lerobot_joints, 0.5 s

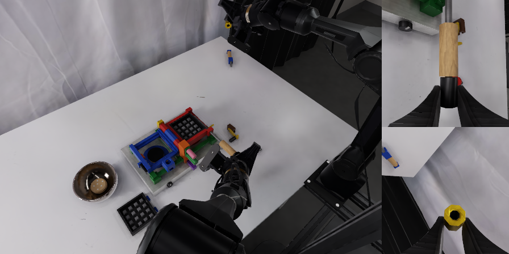R joints -5 101 -88 -30 29 -102, 521 -328 282, 82 -22 -53, 53 64 56, 20. L joints -71 103 -46 -35 -18 -43, 200 -97 78, 44 -63 -64, 3 -70 72, 18. Camera 0 227 697, 49 -37 -79, -60 -80 0
{"right_j1.pos": -4.8, "right_j2.pos": 101.0, "right_j3.pos": -87.7, "right_j4.pos": -30.4, "right_j5.pos": 28.9, "right_j6.pos": -101.9, "right_grip.pos": 20, "left_j1.pos": -71.4, "left_j2.pos": 103.4, "left_j3.pos": -45.7, "left_j4.pos": -34.7, "left_j5.pos": -17.7, "left_j6.pos": -42.6, "left_grip.pos": 18}

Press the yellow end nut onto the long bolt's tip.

{"right_j1.pos": -4.8, "right_j2.pos": 101.0, "right_j3.pos": -87.7, "right_j4.pos": -30.4, "right_j5.pos": 28.9, "right_j6.pos": -101.9, "right_grip.pos": 7, "left_j1.pos": -69.1, "left_j2.pos": 104.4, "left_j3.pos": -46.8, "left_j4.pos": -29.1, "left_j5.pos": -17.0, "left_j6.pos": -45.8, "left_grip.pos": 2}
